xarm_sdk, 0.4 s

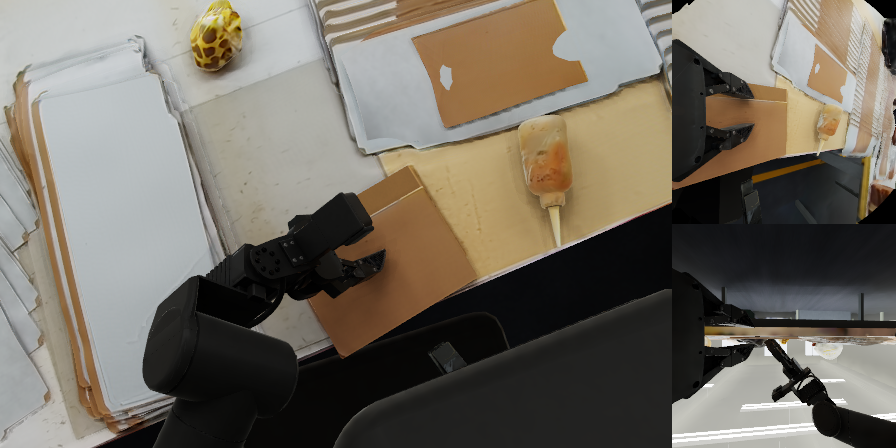R 108 -71 5, 94 33 -1, 1 0 100, 34. L 276 -15 19, 15 -62 -77, -96 -27 3, 50. Camera 158 56 857, 17 -5 -98, -26 -97 0
right.set_servo_cartesian([107.5, -71.3, 5.5, 90.5, 0.1, 109.4])
right.set_gripper_position(264)
left.set_servo_cartesian([275.9, -15.1, 19.5, 177.9, -39.9, -72.9])
left.set_gripper_position(397)

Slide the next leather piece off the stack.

right.set_servo_cartesian([107.5, -71.3, 5.5, 90.5, 0.2, 109.5])
right.set_gripper_position(265)
left.set_servo_cartesian([265.9, -19.0, 20.4, 178.2, -39.9, -72.7])
left.set_gripper_position(394)
